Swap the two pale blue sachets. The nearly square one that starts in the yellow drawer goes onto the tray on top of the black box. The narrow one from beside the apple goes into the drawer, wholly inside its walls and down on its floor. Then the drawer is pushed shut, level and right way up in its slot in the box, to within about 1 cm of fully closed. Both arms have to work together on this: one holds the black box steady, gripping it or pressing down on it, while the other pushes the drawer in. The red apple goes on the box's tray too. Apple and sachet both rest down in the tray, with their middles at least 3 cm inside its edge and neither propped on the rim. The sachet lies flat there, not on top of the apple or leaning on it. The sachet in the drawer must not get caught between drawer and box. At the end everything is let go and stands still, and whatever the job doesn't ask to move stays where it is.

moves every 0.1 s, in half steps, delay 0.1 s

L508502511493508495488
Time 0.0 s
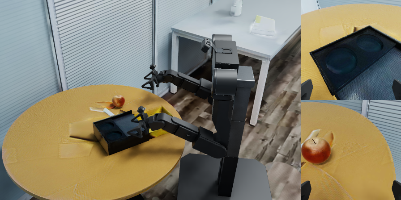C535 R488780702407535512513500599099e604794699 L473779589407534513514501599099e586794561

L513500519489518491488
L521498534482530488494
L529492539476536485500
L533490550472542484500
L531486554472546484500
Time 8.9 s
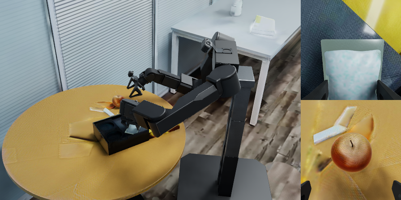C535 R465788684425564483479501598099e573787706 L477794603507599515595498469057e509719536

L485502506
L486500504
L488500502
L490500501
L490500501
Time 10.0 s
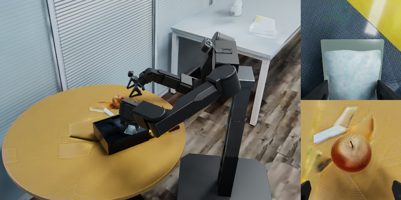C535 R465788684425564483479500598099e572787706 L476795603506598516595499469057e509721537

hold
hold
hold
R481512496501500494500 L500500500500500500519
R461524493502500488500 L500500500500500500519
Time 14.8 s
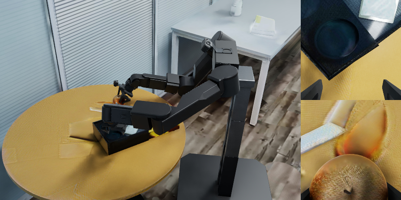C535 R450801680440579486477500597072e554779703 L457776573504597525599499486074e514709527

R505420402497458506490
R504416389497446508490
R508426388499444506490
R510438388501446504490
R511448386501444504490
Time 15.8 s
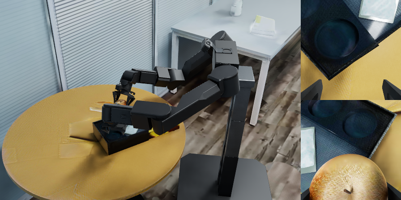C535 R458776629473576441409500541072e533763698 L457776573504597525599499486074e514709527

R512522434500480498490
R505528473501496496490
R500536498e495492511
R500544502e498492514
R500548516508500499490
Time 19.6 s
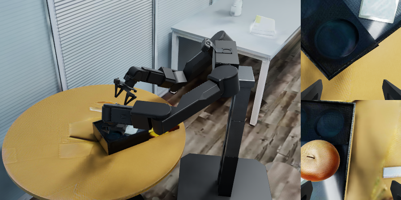C535 R457770637451580466444501583095e536767698 L457776573504597525599499486074e514709527

R481508537496552497500e499502490
R477516523494552497500e490496483
R475532521501550496500
R470538520499552494500
R471544506497550494500
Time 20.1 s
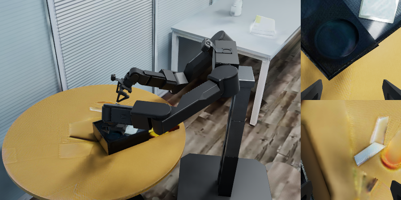C535 R451775652442581495494501600095e537768695 L457776573504597525599499486074e514709527

R470548504497552494500
R472548506497550492500e469474448
R472544504497546492500e463464450
R474534505503536494500
R485536490499530492500
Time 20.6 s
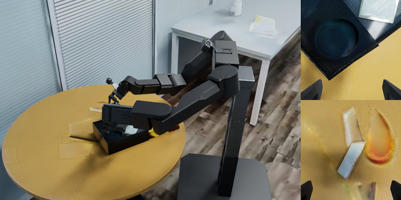C535 R444786659447582522539501592095e532764684 L457776573504597525599499486074e514709527

R492526485497520494500
R493514491497514494500
R495504495496508499500e485480494
R496498486e490486497
R495490491
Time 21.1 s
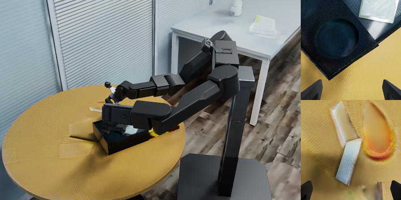C535 R442792658454584528552500585095e528760677 L457776573504597525599499486074e514709527

R497494496
R497494496
R497494496
R497494496
R497496496
R499498496
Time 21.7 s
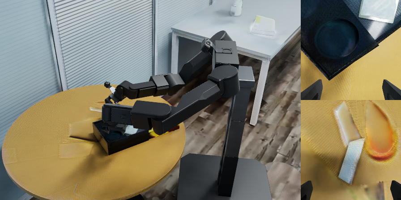C535 R442791657453584528552500586095e528760677 L457776573504597525599499486074e514709527

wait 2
R491520505500500500492
R479540513500500500492
R483564510497502494485
R494546499497502494485e491486493 Le500500500
R495546495497500494486
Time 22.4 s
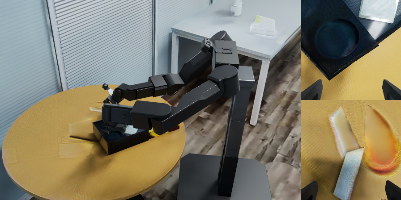C535 R438798661453583529552500585078e527759676 L457776573504597525599499486074e514709527

R490522501504498501494e490486497 Le500500500
R500534500
R500518498e496492499 Le500500500
R501528496
R496514497e494490497 Le500500500
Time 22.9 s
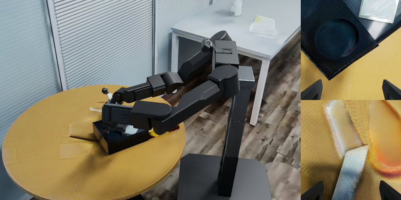C535 R436805662453583529553500585068e525756676 L457776573504597525599499486074e514709527

R501520496
R499518494
R503520494
R504518485
R502514484
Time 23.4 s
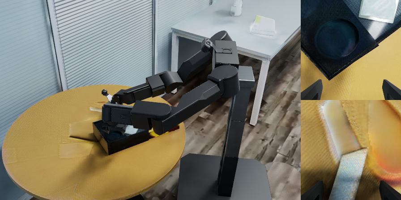C535 R435808663453583531553499585068e524754675 L457776573504597525599499486074e514709527

R504516485
R507518489
R511522489e496494501
R511520491e496494501
R510516497503496496500
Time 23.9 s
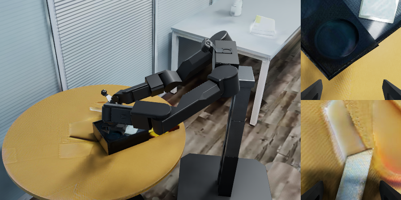C535 R434808662452583529554502584068e523753675 L457776573504597525599499486074e514709527

R510518499
R510518499
R512518498
R512518498
R510518499
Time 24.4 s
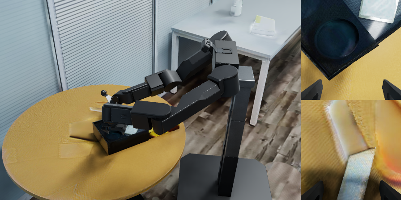C535 R434809661452583529553501585068e522752675 L457776573504597525599499486074e514709527

R510518499
R512518498
R512518498
R510518499
R510516499
R510516499
R510508499499500496495
R510500499499500496495
R508500497498498498493
R504502497498498500493
R503502504500500500493
R503502504500500500493
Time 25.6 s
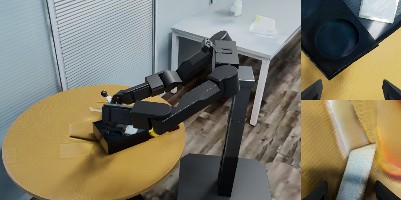C535 R435809660454584528552500585057e523752675 L457776573504597525599499486074e514709527

R501502504500500500493
R501502504500500502493
R501502504500500500493
R503502504500500500493
R500502502500500500493
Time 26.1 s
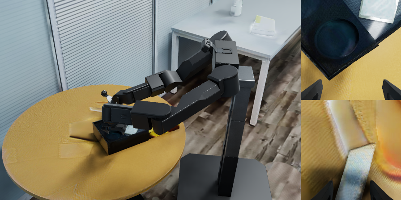C535 R436809661454584528552500585043e523753675 L457776573504597525599499486074e514709527

R500502500500500500493
R500502500500500500493
R500500498500500500493
R500500498500500500493
R500500498500500500495
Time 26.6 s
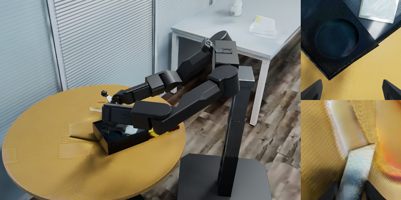C535 R435809661453584528552500585034e523753675 L457776573504597525599499486074e514709527

R500500498500500500495
R502500498500500500507
R504476497500498500490
R505454495500496500490
R513424492501482506490
R523402489501470508490
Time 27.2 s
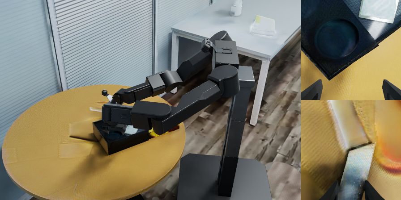C535 R438805659456586526549499587031e524754679 L457776573504597525599499486074e514709527

R551402475502456512490
R575406456499446510490
R599426437497440508490
R609438435497442510490
R619462436497442508490e527502571
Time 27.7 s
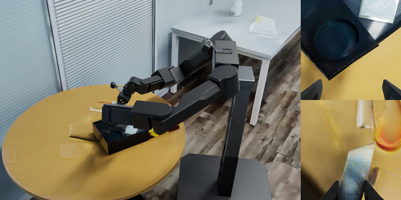C535 R456788652449585507513500599030e530758701 L457776573504597525599499486074e514709527

R621476438499442506490e524498563
R624488444501442504490
R625498439499444504490
R629518439498444500490
R626526445498444500490e528508533
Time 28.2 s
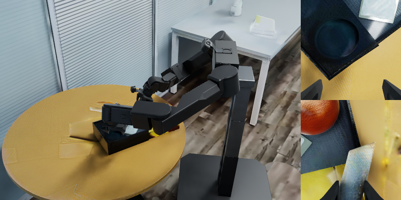C535 R484786638448584481465499594030e538761713 L457776573504597525599499486074e514709527

R613542455498448500490e528508531
R604554462500452500490
R572560479501472496490
R541552491501488496490
R512540500
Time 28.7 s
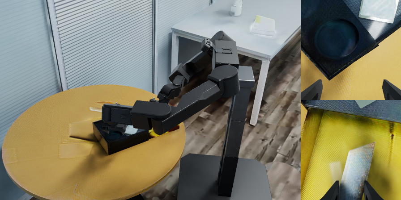C535 R507797627459583462433500574030e545766718 L457776573504597525599499486074e514709527

R505544507
R503542510
R501534510
R501524508
R501520508
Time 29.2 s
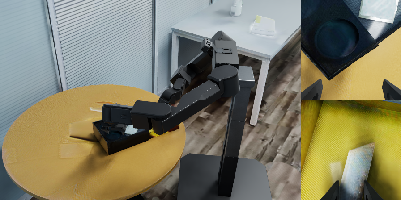C535 R508804626459583462433501574030e547768718 L457776573504597525599499486074e514709527

R503514508
R503508508
R503506506
R503504506
R503504506
R503504506
R501504506
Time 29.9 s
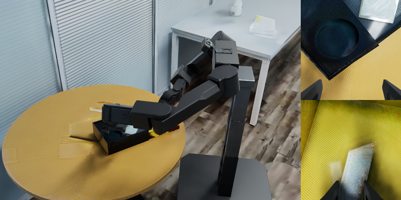C535 R508806626459583462433500574030e548768718 L457776573504597525599499486074e514709527

hold
hold
hold
hold
R500498500500500502518 L492508517500500500495
R500498500500500502518 L484514532500500500495
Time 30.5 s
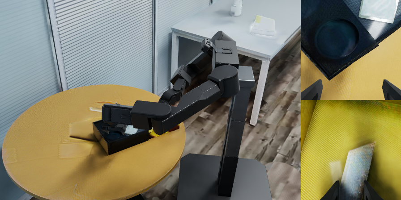C535 R508807627460584463433500574032e548768718 L457776573504597525599499486073e513709528

R500498500500500500513 L473528558500500500493
L466538577500498500494
R503484504 L470550577
R507470507 L474562564
R531444520496504503500 L481558543501496496500e474522562
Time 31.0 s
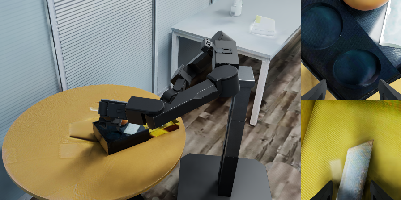C535 R510807628461585464433501574046e549768719 L450782588502597524599501485064e506713539

R549424534495508507500 L486550530501496496500e480514551
R579424546493510507500 L492542503496498497500
R601436551493514505500 L495530505
R613470548492510501500 L500524500
R602490543490508501500 L504526501
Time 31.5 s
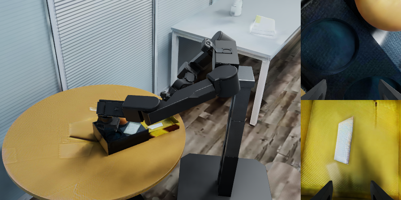C535 R523792641451581469443497582046e556768728 L446789594503597526599501487064e502716549

R573520535496508499500 L504524499
R549538520496506497500 L504520501
R519544506496506501500 L504518499e495496509
R511558507502506498500 L506518499e495494509
R503554504504504497500 L505518495
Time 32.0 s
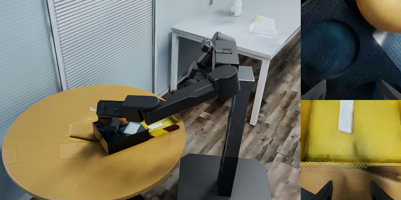C535 R535797647446578468449500586046e570771734 L446791595503596527599501487064e502716550

R500542502 L506520497
R500522500 L506520497
R502512502 L506518499
R502506500 L506518497
R502504500 L506518499
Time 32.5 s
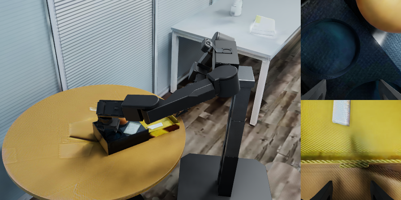C535 R535803647446579469450500587046e572772734 L446791595503596527599500487064e502715551

R502504500 L506518497
R502504500 L506518499
R502504500 L506518499
L506518499
L506518499
L506518499
L506518499
L506518499
L506518499
R493500495 L506518499
R489500493 L506518499
R480496486 L506518499
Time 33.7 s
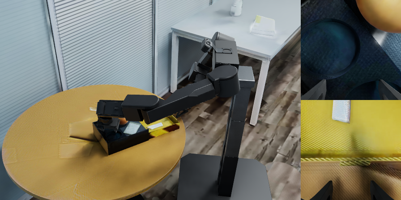C535 R536805647448580470450500587046e572772734 L446791595503596527599500487064e502715551

R473494481 L506518499
R462488473 L506518499
R452486474 L506518499
R439488468 L506518499
R429488463 L506518499
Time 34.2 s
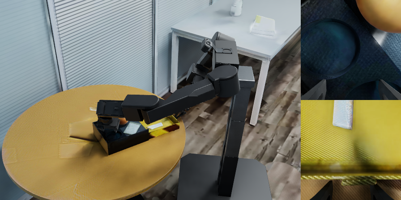C535 R532806644450581470449500586046e568773730 L446791595503596527599501487064e502715551

R413486455497502506500 L508520499
R407484454497502506500 L508518499
R407484454499502506500 L508518499
R407484456499502506500 L508518499
R407484454499502506500e455500447 L510518499
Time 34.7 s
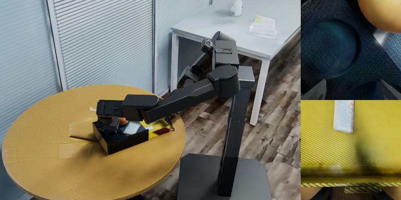C535 R515807635451581470449501586046e557773721 L446791594503596527599501487064e502715551

R405484456499504506500e459500447 L510518499
R407484456497504504500 L510518499
R408484458499502506500 L510518501
R419484464501504506500 L510518501
R429486467 L510518501
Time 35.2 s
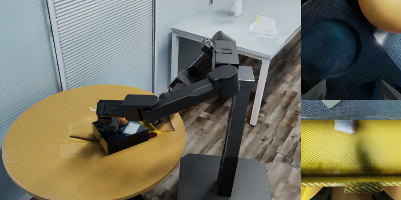C535 R497807625450581470449500586046e548773710 L446791595503596527599501487064e502715551

R446486473 L510518501
R453484480 L510518499
R465482482 L510518499
R470482484 L510518499
R476482485 L510518499
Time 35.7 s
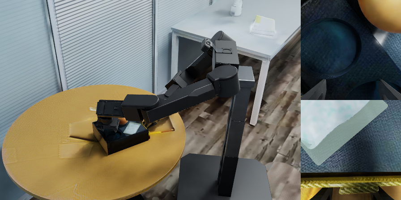C535 R489807621449581471450500587046e543771704 L446791595503596527599501487064e502715551

R478482487 L510518499
R482480488 L510518499
R484480488 L510518499
R486480488 L510518499
R487480490 L510518499
